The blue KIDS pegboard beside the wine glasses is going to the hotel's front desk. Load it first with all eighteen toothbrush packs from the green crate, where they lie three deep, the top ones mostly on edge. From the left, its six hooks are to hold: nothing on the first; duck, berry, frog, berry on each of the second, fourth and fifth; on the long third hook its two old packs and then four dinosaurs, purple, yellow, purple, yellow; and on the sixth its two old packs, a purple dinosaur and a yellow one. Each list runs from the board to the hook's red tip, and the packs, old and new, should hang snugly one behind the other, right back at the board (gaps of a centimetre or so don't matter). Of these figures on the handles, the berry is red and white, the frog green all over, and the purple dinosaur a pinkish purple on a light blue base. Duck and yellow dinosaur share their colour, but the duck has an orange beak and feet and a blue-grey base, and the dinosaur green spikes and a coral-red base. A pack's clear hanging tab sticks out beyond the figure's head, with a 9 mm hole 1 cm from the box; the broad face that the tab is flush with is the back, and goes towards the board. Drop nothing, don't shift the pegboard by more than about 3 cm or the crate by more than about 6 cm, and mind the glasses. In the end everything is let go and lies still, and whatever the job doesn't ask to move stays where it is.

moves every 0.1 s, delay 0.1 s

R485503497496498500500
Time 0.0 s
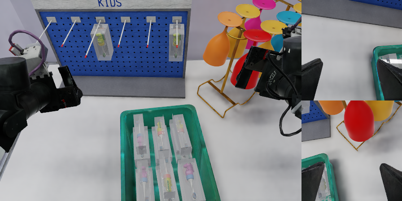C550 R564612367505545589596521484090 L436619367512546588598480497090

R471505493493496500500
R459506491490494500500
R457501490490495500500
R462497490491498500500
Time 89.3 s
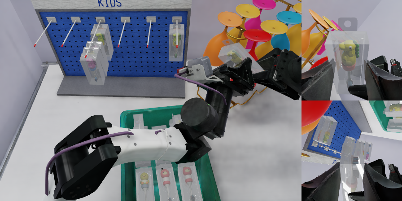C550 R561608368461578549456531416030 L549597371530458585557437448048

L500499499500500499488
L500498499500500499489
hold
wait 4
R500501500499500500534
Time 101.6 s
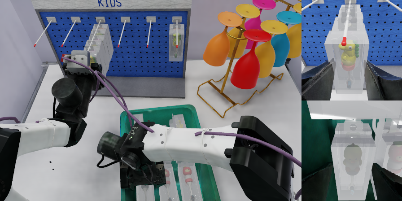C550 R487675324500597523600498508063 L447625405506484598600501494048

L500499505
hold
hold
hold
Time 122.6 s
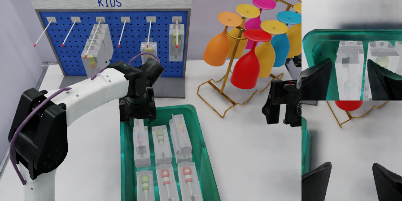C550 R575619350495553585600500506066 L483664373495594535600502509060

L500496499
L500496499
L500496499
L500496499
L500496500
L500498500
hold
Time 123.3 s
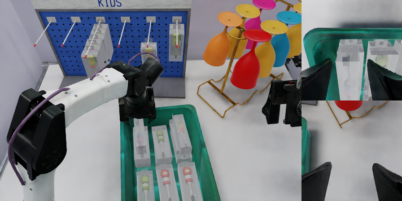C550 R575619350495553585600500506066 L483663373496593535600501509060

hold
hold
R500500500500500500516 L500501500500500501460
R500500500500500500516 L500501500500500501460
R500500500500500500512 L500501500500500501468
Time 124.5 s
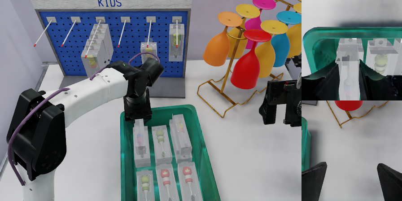C550 R575619350495553585600500506081 L483663373496594535600501509030

L495469497498499502490
L498459499499498500490
L499455499499495497490
L497458496498492495490
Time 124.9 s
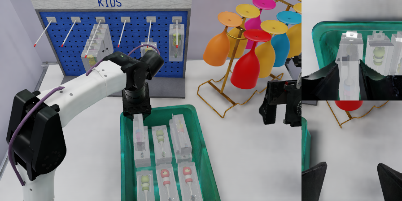C550 R575619350495553585600500506081 L483651373496593536600500510030

L494465489495487492490
L493469484493483489490
L492472480492479486490
L491469480492476484490
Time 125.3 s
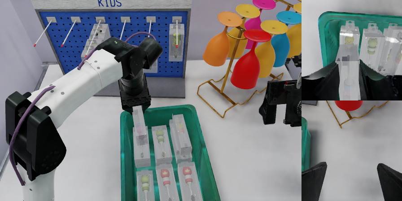C550 R575619350495553585600500506081 L482645369497595530598496520029

L492468482493475482490
L495469484493475480490
L497474486492475480490
L499479488491475480490
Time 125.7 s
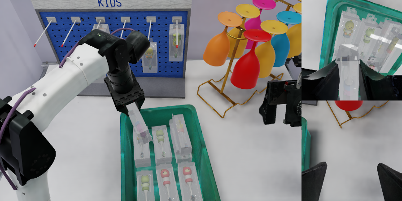C550 R575619350495553585600500506081 L480637365505597525590485541030

L500485490490476480490
L501489491489477480490
L500493492488477480490
L502493495488477479490
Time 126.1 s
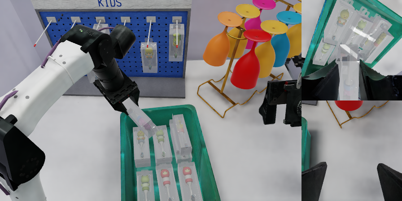C550 R575619350495553585600500506081 L479633362515597520576476561030

L503493498488478478490
L505492502489478478490
R486504503505500503500 L506491505490480478490
R472508505511500505500 L506491506491482479490
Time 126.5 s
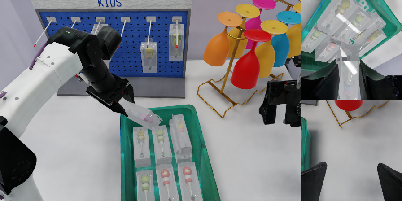C550 R575619350495553585600500506081 L478632361525596513558474578030

R463511507514500506500 L506491506492485481490
R459510510517502508500 L506490506492485481490
R462502516520505510500 L506489507492485481490
R469500518519507510500 L505490507492486482490
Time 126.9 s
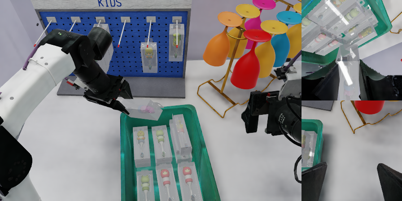C550 R559624350486539591599504514081 L478631363537593509541475588030

R469493518520509512500 L504489508492487482490
R469484517521510513500 L503488508491487482490
R469481515520509513500 L503488507492488482490
R467481514518509513500 L503488507491488482490
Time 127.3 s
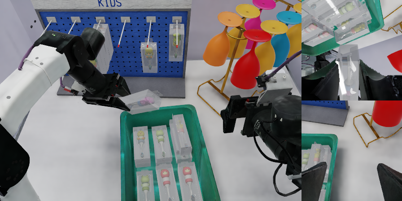C550 R547622353484522596598510514081 L478630365545589507527479594030

R468482513516510513500 L503488506491488482490
R464482511516510513500 L503487507491488482490
R476487507512509510500 L503488505493491485490
R477487505511509510500 L502487506493492485490
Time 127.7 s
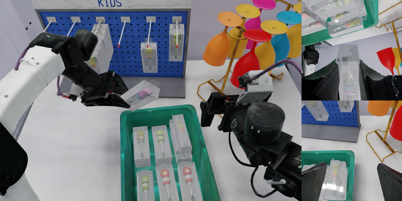C550 R535618356486509599598515513081 L478629366553585505516484598030

R475488503510509510500 L502486506492492484490
R466486501510509511500 L501486507491490483490
R471490500508507509500 L501488506492492485490
R472490501507508508500 L502489506491492485490
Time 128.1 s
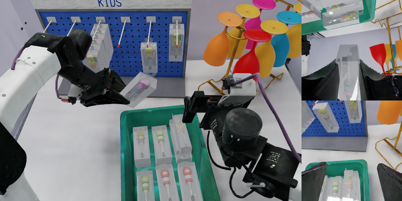C550 R524617357488502599598519511081 L477627367558581505507489599030

R472483499508508510500 L502488506491492484490
R464476497510507512500 L501488507489491482490
R469481497508505509500 L500490506491492484490
R471485497507506508500 L501492505493495487490
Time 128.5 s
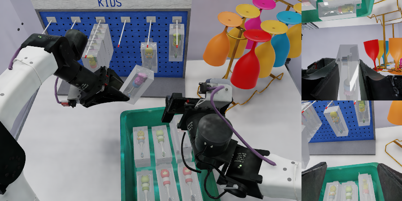C550 R513615358493494600597525508081 L477625369565576503499497600030

R470486496507507508500 L503493503496497490490
R460485495507506508500 L503493503497498492490
R468491495505504506500 L502494503498499492490
R471492495504505506500 L502494503498499493490
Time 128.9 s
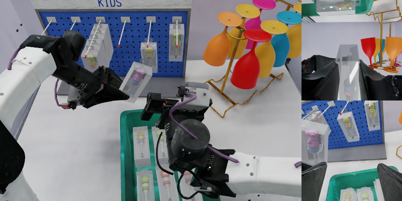C550 R501613358497488599596529506081 L477624369567574503497499600030

R474490495504505506500 L502495502499499493490
R468490494504504506500 L501497502499500495490
R469496493503503503500 L501499500499500497490
R480499494502502502500
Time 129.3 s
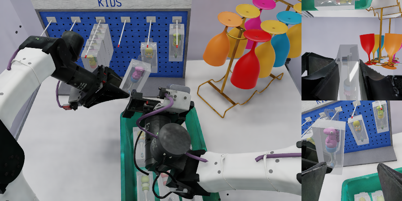C550 R493611358501485599594534504081 L478623369571571503496500600030

R485497497
R487496500502501501500
R486497501
R485501501
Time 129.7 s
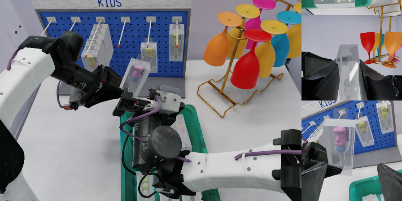C550 R489609358504482598592538503081 L478623369571570502496500600030

R487504501500500498500
R488503501
R487503501
R488504501500500497500
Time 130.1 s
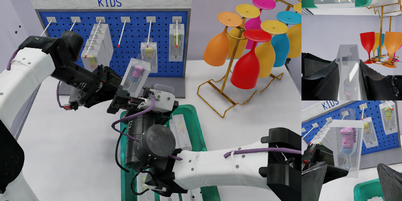C550 R487609359504482598592539503081 L478623369571570502496500600030

R490504499500500497500
R493505498500500497500
R495505497499500497500
R495504497499500497500
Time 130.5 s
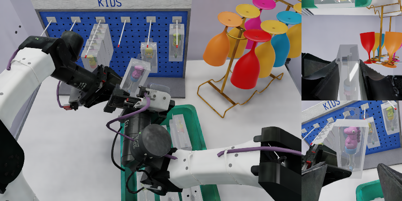C550 R486609360505481598592539503081 L478623369571570502496500600030

R495505497499500496500
R495505498499499496500
R496505498499499497500
R497504498
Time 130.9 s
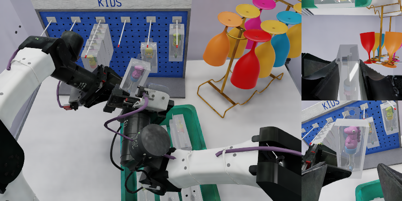C550 R485609360505481598593538502081 L478623369571570502496500600030

R498503499
R498502499
R499502500
hold
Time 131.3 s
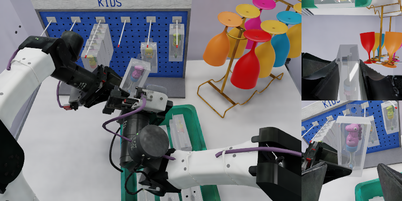C550 R484610360505482598593536502081 L478623369571570502496500600030

hold
hold
hold
R500498505
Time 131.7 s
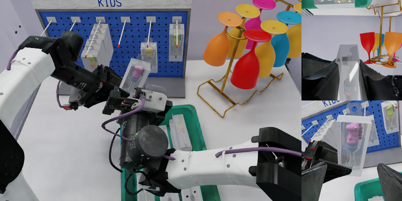C550 R484610360504482598593536502081 L478623369571570503496500600030

R501497511
R501495516500500502500
R500493519
R501491521500500503500
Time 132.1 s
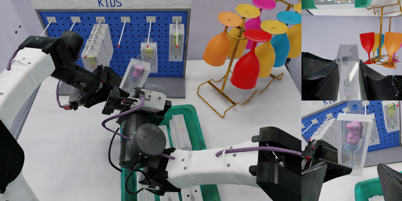C550 R484610361505483598593537502081 L478623369571571503496500600030

R501492520500499503500
R500493516
R500494512
R501492511
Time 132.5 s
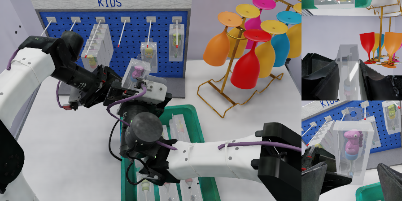C550 R484610366505484599593538502081 L478623369571571503496500600030

R502491511501499503500
R502490513501500503500
R503489514501500503500
R503490511501500503500
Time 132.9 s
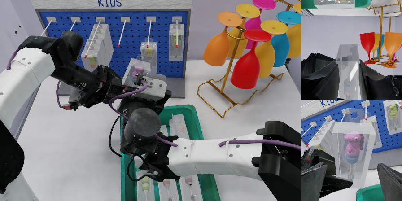C550 R484609368505485599592539502081 L478623369571571503496500600030

R502493508
R502494505
R502493505
R502493505
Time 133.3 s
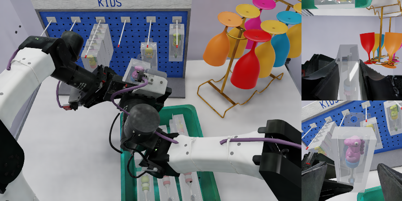C550 R484609369504485599592539502081 L478623369571571502496500600030

R502493505
R503493504
R502495503
R501497501
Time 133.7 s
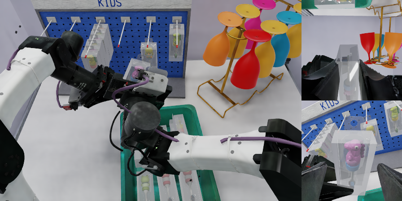C550 R485608370505484599592540502081 L478623369571571502496500600030

R501497500
R501497499
R501498499
R501498499
R501498499
R501498500
R501498500
R501498499
R501498499
R501498500
R501498500
R501498499500500501460
R501498500500500501460
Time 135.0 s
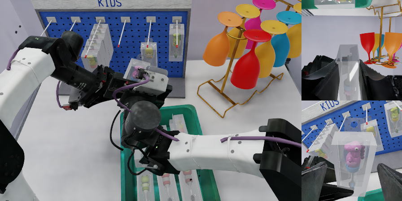C550 R484608370504484599592540502071 L478623369571571502496500600030

R501498500500500500464
R500498499500500500486
R500498499500500500487
R500498499500500500488
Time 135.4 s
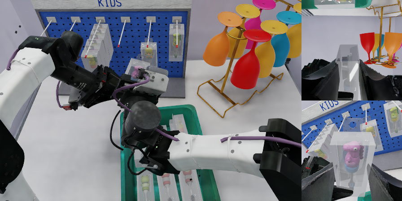C550 R485608370505484599592540502048 L478623369571571503496500600030

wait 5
L500500501500500500530
L500500501500500500530
L500501501500500500526
L500501500
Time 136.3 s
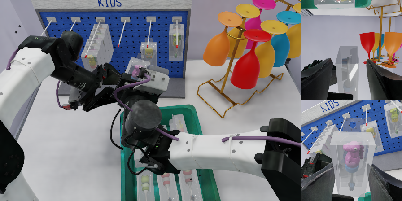C550 R485607370505484599591541502048 L478623369571571503496500600059

R499505500
R499505501
R499505501
R499505501 L491492499
R499505501 L481482499
R499505501 L477478499503503502500
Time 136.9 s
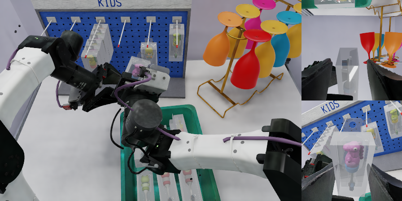C550 R485607370505484599591541502048 L477621369571571503496500600059

R499504501 L477481498505505504500
R511513502500499495490 L487493494506508507500
R523521504500498491490 L494502493507510509500
R533528506500496488490 L497507495508510511500
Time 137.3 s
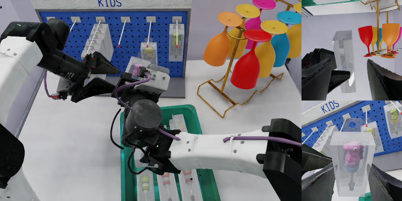C550 R488612370503485599593536502047 L471614370568573506500491600059

R541521514502499487490 L498508497509511511500
R541511519503500489490 L500508498510511512500
R539507521504501488490 L502508498511512512500
R528505515504500491490 L501507498508509510500
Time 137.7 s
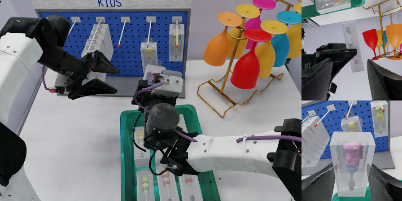C550 R499617375503486599597524501047 L471615370563577508509483598059

R525507518504502490490 L500507499509509510500
R524508522504503490490 L500507500509509510500
R528511529504505488490 L501507500511511511500
R523514524503504489490 L501507500509509509500
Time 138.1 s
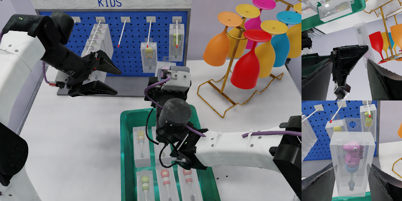C550 R507618381505483598599516497047 L472615370558581510517476595059

R518520527501504488490 L500507500510510511500
R513521528501503488490 L500507501511511512500
R512518529502503489490 L500505502512511511500
R511512532502503493490 L501505502513512512500
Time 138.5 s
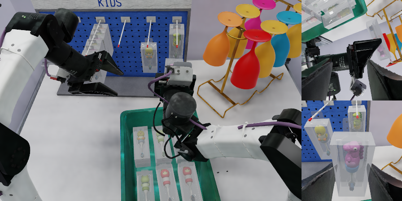C550 R514627390509485598600501491047 L472616370552584513529468590059

R506501529503501497490 L499507502512512512500
R502492526505500500490 L499505503512511512500
R501492519504499501490 L499504504510509510500
R500497511 L499505504512511511500
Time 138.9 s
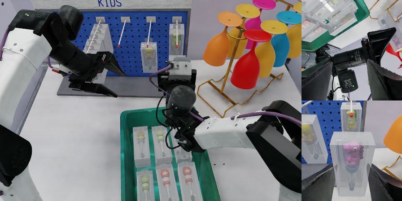C550 R515626397509483598600500490047 L473616369547587516538463585059

R500499506 L499506505514513513500
R499498504 L499506505517516516500
R500498504 L499504507519517517500
R500498504 L498502509521518517500
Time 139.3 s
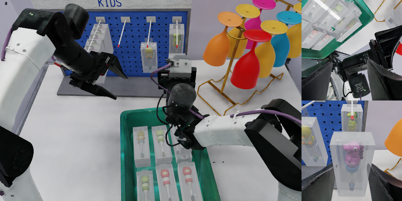C550 R515626397508483598600499491048 L473618369540590519552460576059

R501499504 L497501510522518517500
R501499503 L496499510522518517500
R501498501 L496497510523518517500
R501496500 L496495510523519517500
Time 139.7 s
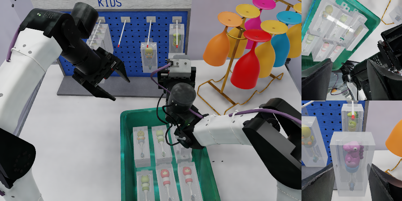C550 R515627398508483598600499491048 L473620369532591526569459560059

R500496499 L496494510523519517500
R500498499 L497492510523519517500
L498492510523518517500
L499492511523518517500
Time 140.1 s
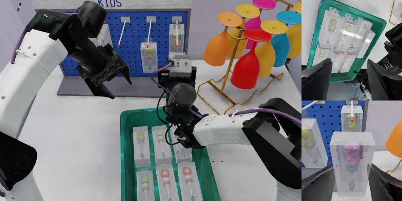C550 R515626398509482598600500491048 L474620371525590536583461540059

L500492512523518518500
L500493514522517517500
L501493515521516516500
L500493514518513514500
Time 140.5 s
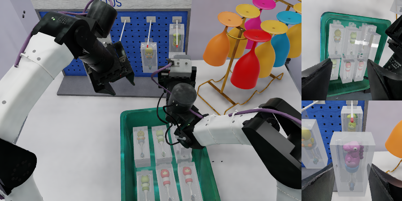C550 R515626398509482598600500491048 L476620372521587545593468519059

L498493511515508510500
L497492509512505506500
L496493507509502504500
L496492506508501503500
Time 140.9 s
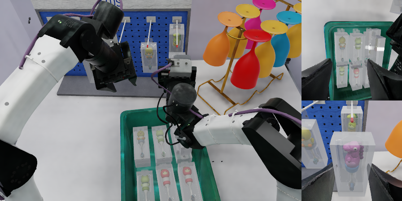C550 R515626398509482598600500491048 L476620374519585549596473510059

L497492505507501502500
L498492504507501501500
L499493503506501501500
L499495502504500501500
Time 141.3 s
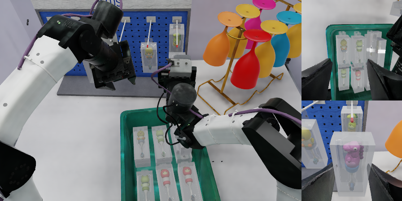C550 R515626398509482598600500491048 L475618375518583553596474509059

L500497502
L500501502
L500502501
L501502500
